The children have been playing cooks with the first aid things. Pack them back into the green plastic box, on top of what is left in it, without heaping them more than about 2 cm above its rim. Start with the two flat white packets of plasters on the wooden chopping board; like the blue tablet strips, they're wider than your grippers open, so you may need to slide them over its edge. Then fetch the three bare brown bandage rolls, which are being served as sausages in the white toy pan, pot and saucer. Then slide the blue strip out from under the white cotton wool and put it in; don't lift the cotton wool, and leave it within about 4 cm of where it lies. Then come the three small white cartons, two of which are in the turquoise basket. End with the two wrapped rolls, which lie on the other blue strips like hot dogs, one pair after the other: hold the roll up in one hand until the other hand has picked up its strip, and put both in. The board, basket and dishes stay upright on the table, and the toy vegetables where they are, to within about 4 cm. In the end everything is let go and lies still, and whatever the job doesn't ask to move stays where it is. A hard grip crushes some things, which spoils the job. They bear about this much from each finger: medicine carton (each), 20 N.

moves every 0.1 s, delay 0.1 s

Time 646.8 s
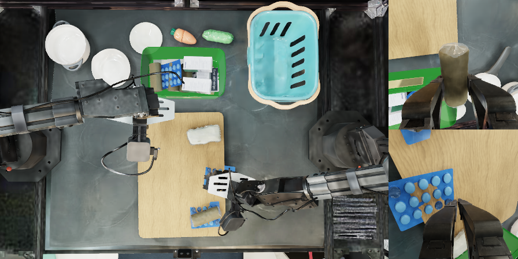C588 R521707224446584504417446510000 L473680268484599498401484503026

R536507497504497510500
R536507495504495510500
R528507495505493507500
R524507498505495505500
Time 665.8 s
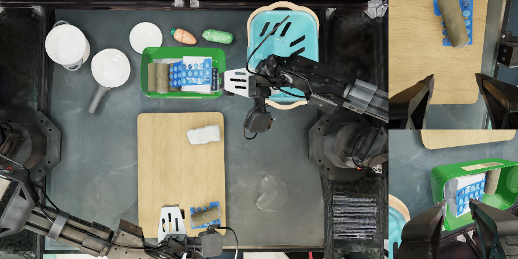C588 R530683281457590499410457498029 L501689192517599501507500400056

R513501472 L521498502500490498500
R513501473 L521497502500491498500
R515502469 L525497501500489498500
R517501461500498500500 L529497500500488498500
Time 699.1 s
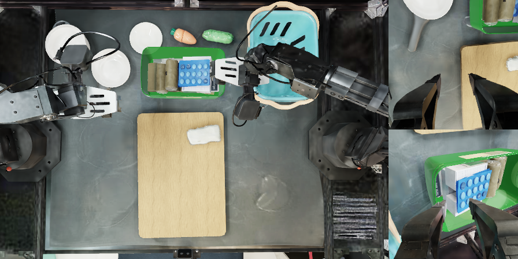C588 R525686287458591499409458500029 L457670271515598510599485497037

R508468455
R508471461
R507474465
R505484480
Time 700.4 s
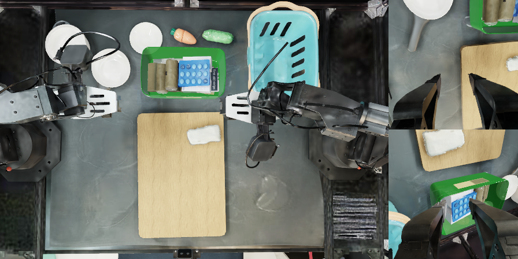C588 R529674270457590500410457499029 L457670271515598510599485497037

hold
hold
hold
hold
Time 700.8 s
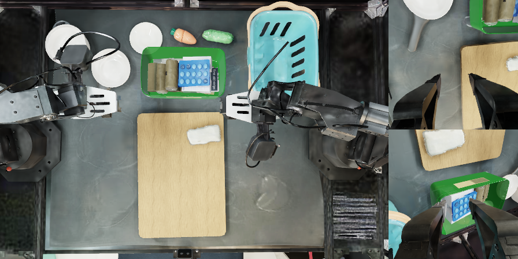C588 R529675270457590500410457499029 L457670271515598510599485497037

hold
hold
hold
hold
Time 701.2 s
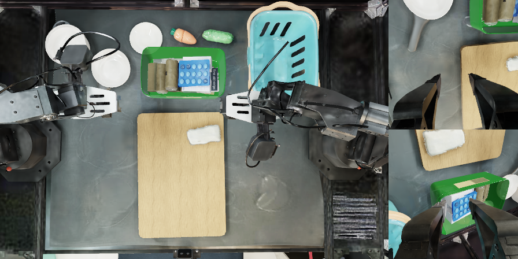C588 R529675270457590500410457499029 L457670271515598510599485497037

hold
hold
hold
hold
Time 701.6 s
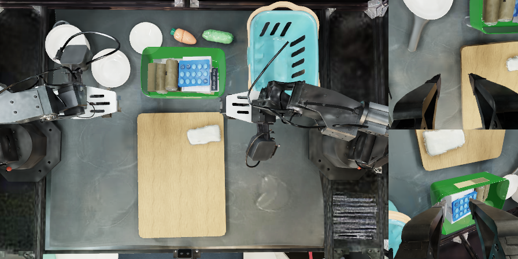C588 R529675270457590500410457499029 L457670271515598510599485497037

done
